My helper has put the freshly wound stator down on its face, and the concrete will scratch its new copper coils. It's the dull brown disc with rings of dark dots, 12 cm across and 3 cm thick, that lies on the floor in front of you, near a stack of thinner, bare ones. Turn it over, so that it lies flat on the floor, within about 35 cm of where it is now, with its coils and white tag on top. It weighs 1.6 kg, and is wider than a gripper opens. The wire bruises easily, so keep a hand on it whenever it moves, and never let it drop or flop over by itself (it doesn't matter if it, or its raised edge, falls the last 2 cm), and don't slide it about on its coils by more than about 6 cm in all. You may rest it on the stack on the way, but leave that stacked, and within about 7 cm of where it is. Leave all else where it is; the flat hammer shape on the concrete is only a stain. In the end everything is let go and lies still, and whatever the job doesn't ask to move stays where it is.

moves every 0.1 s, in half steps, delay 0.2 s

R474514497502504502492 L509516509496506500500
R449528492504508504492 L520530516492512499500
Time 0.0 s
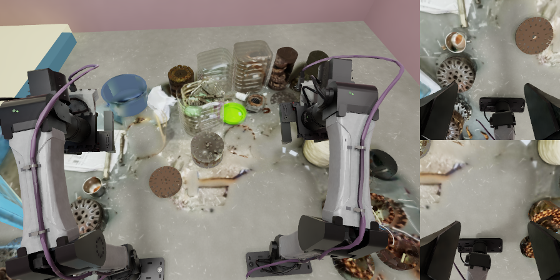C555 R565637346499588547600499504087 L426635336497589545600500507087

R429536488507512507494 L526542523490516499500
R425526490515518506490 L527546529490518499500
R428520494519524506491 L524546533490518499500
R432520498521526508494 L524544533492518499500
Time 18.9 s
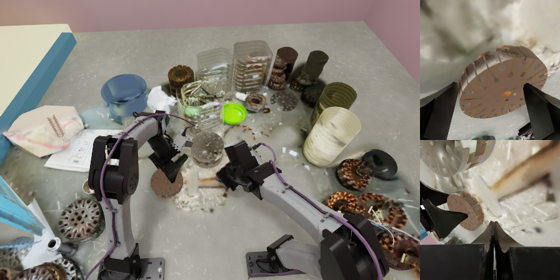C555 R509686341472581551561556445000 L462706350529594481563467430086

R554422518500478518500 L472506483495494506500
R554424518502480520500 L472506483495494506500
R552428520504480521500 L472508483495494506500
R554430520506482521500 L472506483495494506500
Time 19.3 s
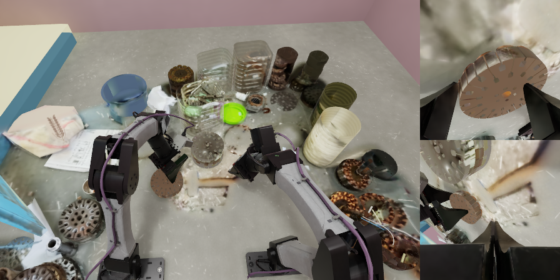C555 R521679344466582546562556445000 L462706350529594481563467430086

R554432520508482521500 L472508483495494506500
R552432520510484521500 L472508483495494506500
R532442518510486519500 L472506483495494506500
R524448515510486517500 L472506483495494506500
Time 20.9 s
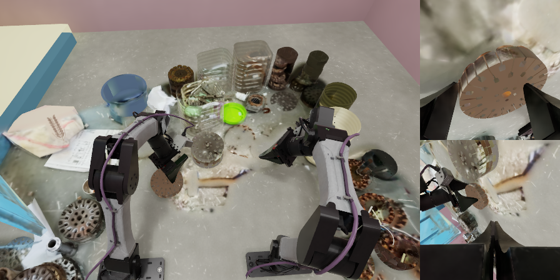C555 R543664350450574545557567453000 L462706350529594481563467430086

R502468516509500509500 L472508483495494506500
R502470516507500509500 L472506483495494506500
R502470514507500509500 L472508483495494506500
R503474512507500507500 L472506483495494506500
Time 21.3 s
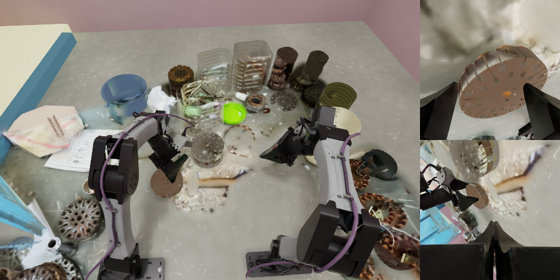C555 R543664350449573545557568453000 L462706350529594481563467430086

R501484508506500505500 L472508483495494506500
R500492504 L472508483495494506500
L472508483495494506500
L472508483495494506500
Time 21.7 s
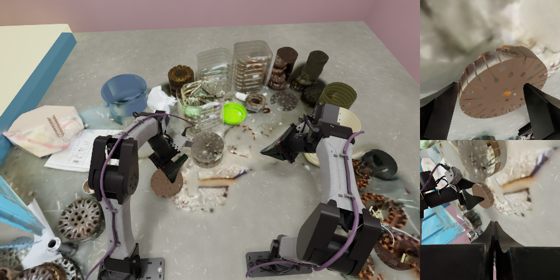C555 R543660351447570547554571455000 L462706350529594481563467430086

L472506483495494506500
L472506483495494506500
L473500491495494506500
L474492499495494506500
L472492495495494506500
L469492492495494506500
L469496490497494506500
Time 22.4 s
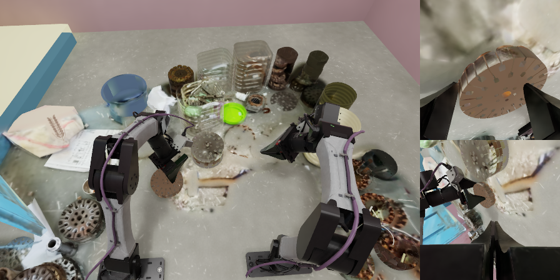C555 R543660352446570548554572456000 L462706350529594481563466430086

L469498488497496506500
L469502488497496506500
L469504486497496506500
L469504486497496506500
L469504486497496506500
L469504486497494506500
L469504486497494506500
L469504486497496506500
L469504486497496506500
L469504486497496506500
L469504486497496506500
L469504486497496506500
L469504486497496506500
L469504486497496506500
L469504486497496506500
L469504486497496506500
L467496490497496506500
L462488494497496506500
L464482494497496506500
L465476492497496508500
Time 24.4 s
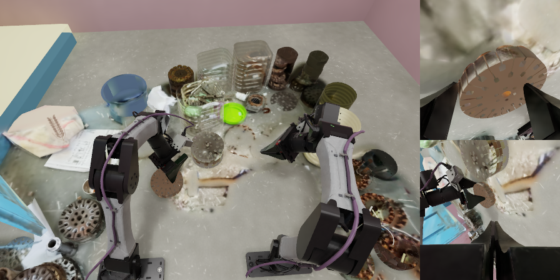C555 R543660352446570548554572456000 L462706350530594480563466431086

L465476492497496510500
L465476492499496510500
L465476492499496510500
L465476492499496510500
L464476494499496510500
L464478494499496510500
L466478494499496508500
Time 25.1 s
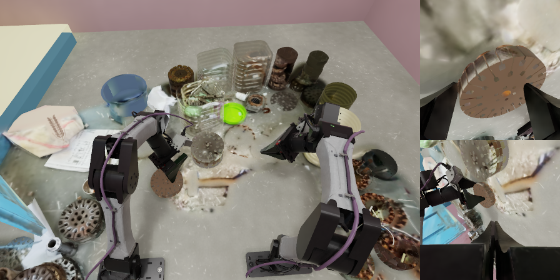C555 R543660352446570548554572456000 L462706350530593480563465431086

L472482499501498508500
L481484504505500509500
L489486511508502505500
L494490513510502503500
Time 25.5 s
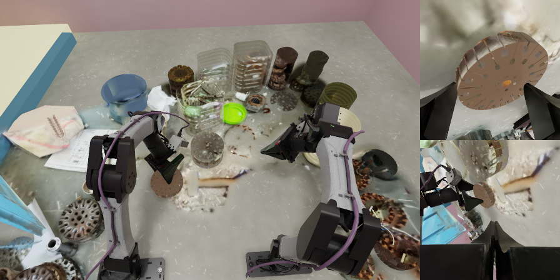C555 R543660352446570548554572456000 L459704348529593476565463434086

L499494512508502501500
L499500508
L501504506
L501504506
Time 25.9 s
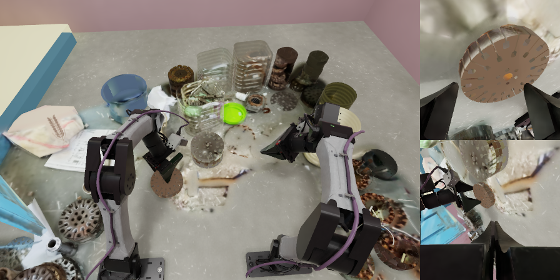C555 R543660352446570548554572456000 L458702348527594479566466433086

L501504506
L501504506
L501504506
L501504506
L502504504
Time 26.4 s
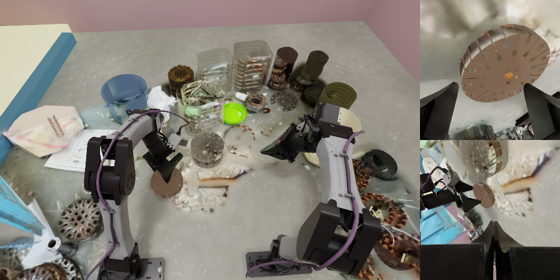C555 R543660352446570548554572456000 L457702348527594479565466432086

L502504502
hold
hold
L502502496
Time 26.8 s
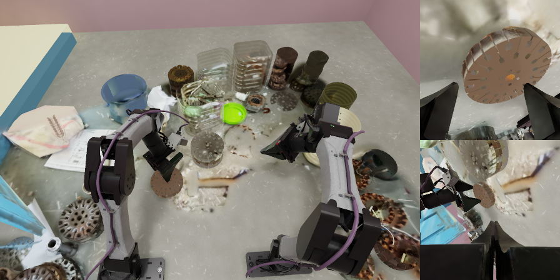C555 R543660352446570548554572456000 L458702349527594480565467432086

L500502496
L500502496
L500502496
L500502496
L500502496
L500502496
L505506494
L507512495498500502500
L508512497
L508512497
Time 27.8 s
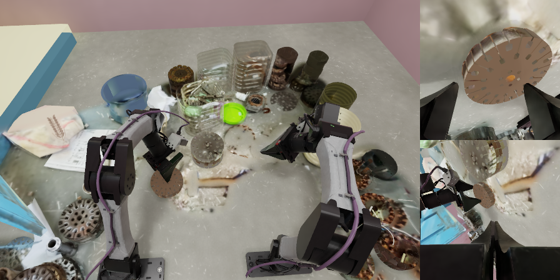C555 R543660352447570548554572456000 L458703349527594480565467432086

L509514495
L509514493
L511510495
L508506499
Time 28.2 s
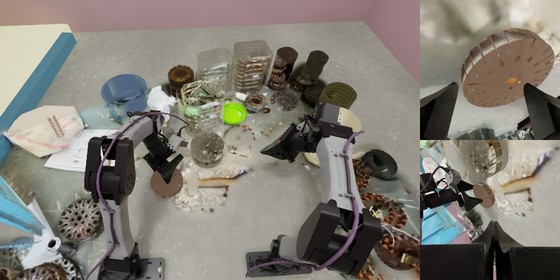C555 R543660352447570548554572456000 L458705348527594480565467432086

L508502501
L506502501
L506500499
L506500499
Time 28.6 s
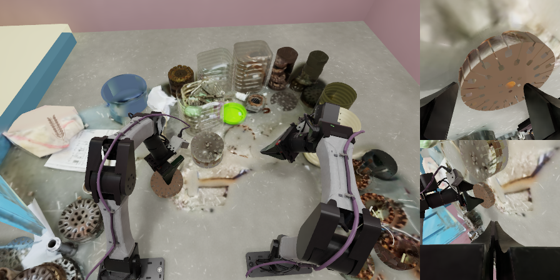C555 R543660352447570548554572456000 L458705348527594480565467432086

L504500498
hold
hold
hold
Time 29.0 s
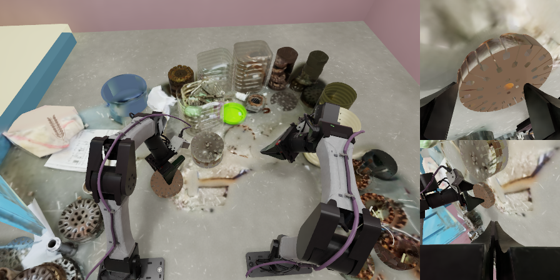C555 R543660352447570548554572456000 L459705348527594480565467432086

hold
L505504492498500502500
L512508483494500501500
L517506472488500499500
L522500462485498494500
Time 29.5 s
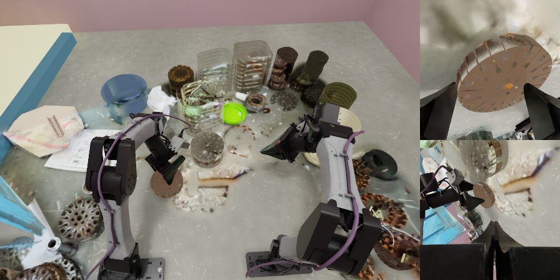C555 R543660352447570548554572456000 L459706348526594480566467433086

L523500460483498492500
L523500458483498494491
L523502458481498494491
L523502458480500496482
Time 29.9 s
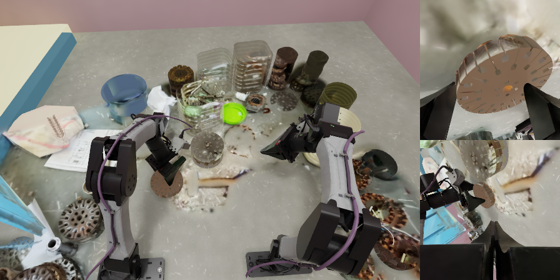C555 R543660352447570548554572456000 L459706347525595480566468432087

L523502460482500496483
L520502462486500500480
L523500460489500505483
L525498457493500507486
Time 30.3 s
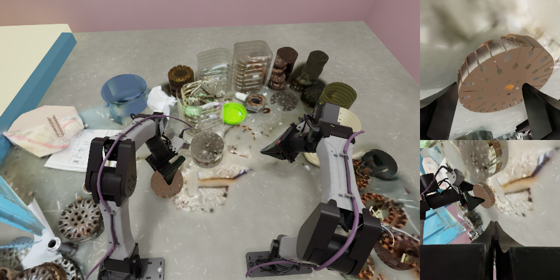C555 R543660352447570548554572456000 L459706348525595481566469432081

L527498455493502509489
L527498455495502509491
L525496457495500509494
L520498462493498505495
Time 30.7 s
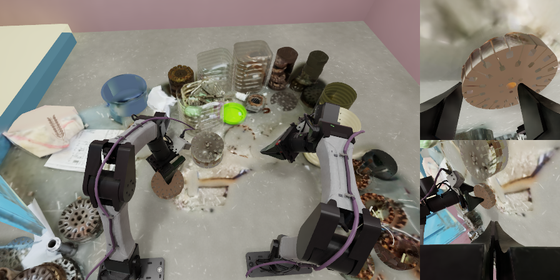C555 R543660352447570548554572456000 L459705348519597487567477430070

L517500470490498503500
L517502470486498498500
L515502472486498496507
L515502474488498499500
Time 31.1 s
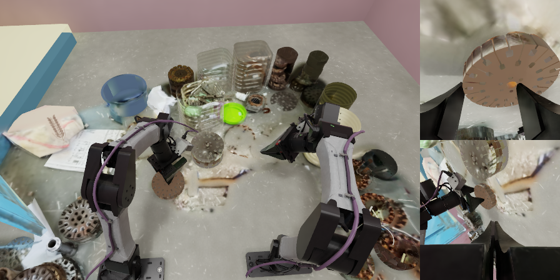C555 R543660352447570548554572456000 L459704347514599491568484428068

L515502474488498499500
L515502474488498499500
L515502474488498499500
L515502474488498499500
L515502474488498497500
L515502474488498497500
L515502474488498497500
L515502476488498497500
L515502476488498497500
L515502474488498497500
L515502474488498497500
L513502475488498497500
L515502476488498497500
L515502476488498497500
L515502476488498497500
L503496490489498495514
L496490504489498493505
L493488507491498493500
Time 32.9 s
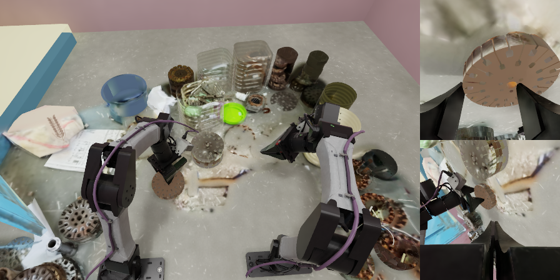C555 R543660352447570548554572456000 L459704347514599491568484429069

L486488521482500484491
L482490520473500475495
L482496518474502477500
L479500506471504475495
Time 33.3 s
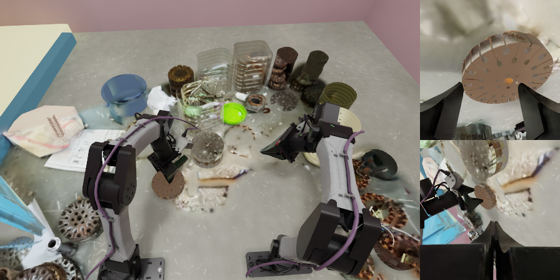C555 R543660352447570548554572456000 L460702349518598487568478430071

L484500498467506470495
L485502504462506463493
L482506500460504459495
L487506490458504459495
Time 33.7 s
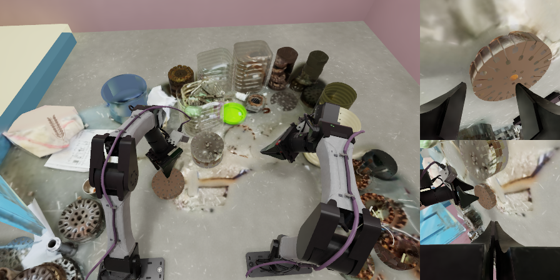C555 R543660352447570548554572456000 L459701352529593476566462435064

L492502483460506459500
L498498480468506466500
L501496476473504473500
L500492468476504481500
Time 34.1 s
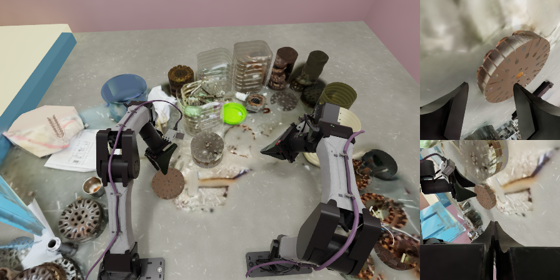C555 R543660352447570548554572456000 L457704354543582462559443443059

L497490470479502486500
L495492471481502490500
L493494473481502490500
L491494475481502492500
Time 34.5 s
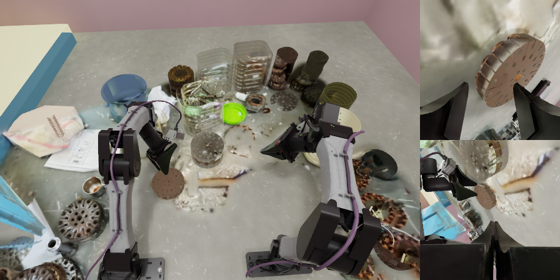C555 R543660352447570548554572456000 L458704354547578459554438444059

L491494475481502492500
L491494475481502492500
L491492473481500494500
L491492471482500496500
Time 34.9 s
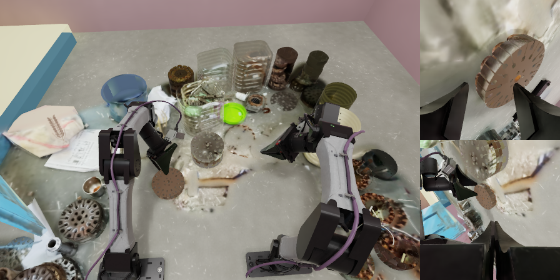C555 R543660352447570548554572456000 L459704354548577459553437444059

L491492471484502498500
L493492471484502502500
L493494471484502502500
L493494471483502504500
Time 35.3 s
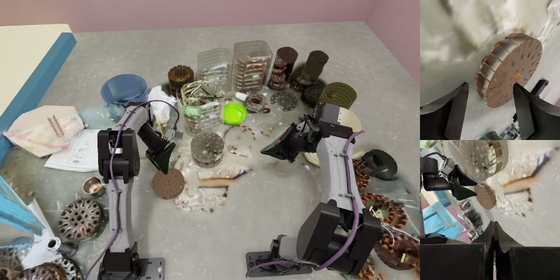C555 R543660352447570548554572456000 L458704354552575459551434444059

L493492471483502504500
L493492471483502504500
L487480472483488504500
L481468474485476506500
L475464471485464506500
L473460471489458507500
L485460486499466506500
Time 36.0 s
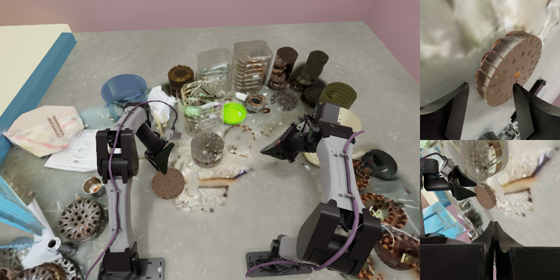C555 R543660352447570548554572456000 L457704353554573458553432449058

L493464505513466506500
L498468520522466504500
L501478528526468505500
L503494547534468506500
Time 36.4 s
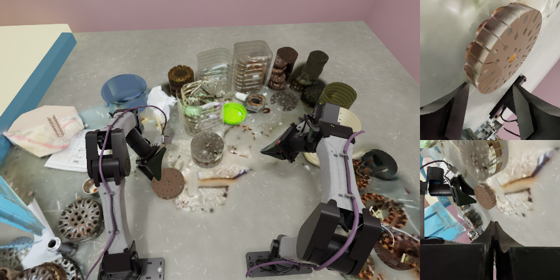C555 R544660352447570548554572456000 L453702345558569456561428467058

L508506555538468504500
L510512555540468504500
L507512561542470505500
L507506567544476505500
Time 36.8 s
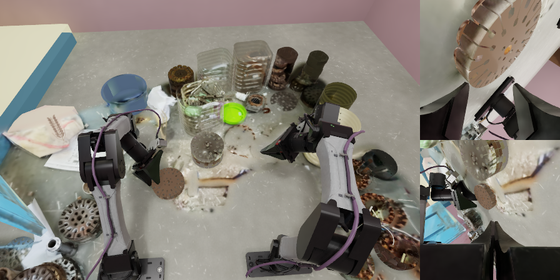C555 R544660352447570548554572456000 L452701340562567459566427481058

L506500571544482505500
L504496571544486503500
L505494567542490503500
L505492563540490502500
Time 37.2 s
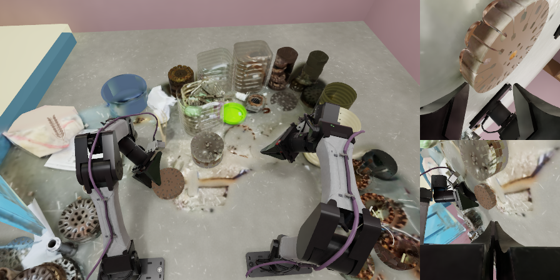C555 R544660352447570548554572456000 L453703340563568464569429485058

L503492563540490502500
L501494559538492502500
L500500554534496502500
L497510544528498503500
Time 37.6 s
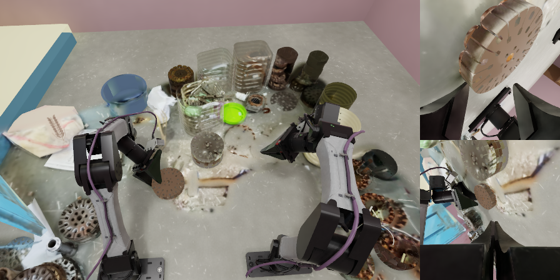C555 R544660352447570548554572456000 L453701342564570469569430484058

L498516536520500502500
L497516528516500502500
L498512520512500501500
L498508514508502503500
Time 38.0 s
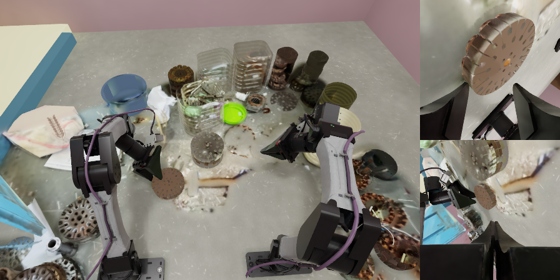C555 R544660352447570548554572456000 L454701346565573477570431479058

L499504506
hold
hold
hold
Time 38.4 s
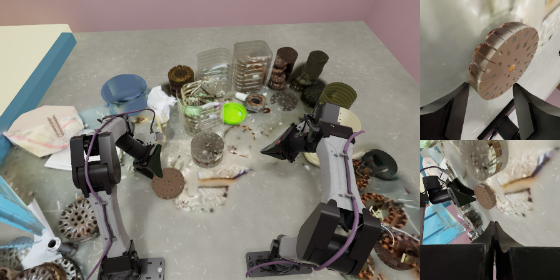C555 R544660352447570548554572456000 L453702348564574480570433476058

hold
L500506498
L500512498
L502516498
L504518496
L509518493
L515516492
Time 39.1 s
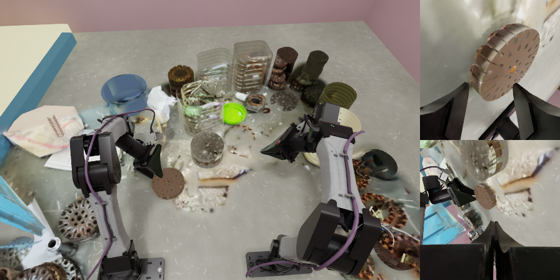C555 R544660352447570548554572456000 L453703348564574481570433476058

L513514491
L515510492
L517508492
L517508492
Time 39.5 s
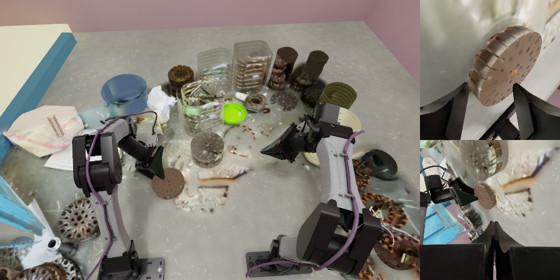C555 R544660352447570548554572456000 L455704347564574480570433476058

L517508492
L517508492
L517508492
L517508492
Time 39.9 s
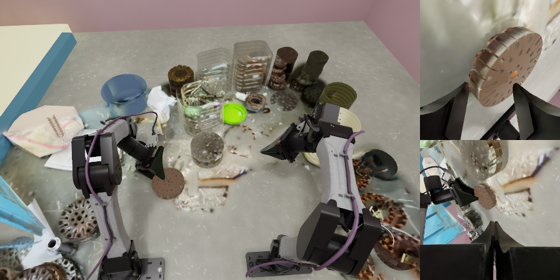C555 R544660352447570548554572456000 L455704347563576481572434476058

L517508492
L515506492
L515506492497500494500
L515506492497500494500
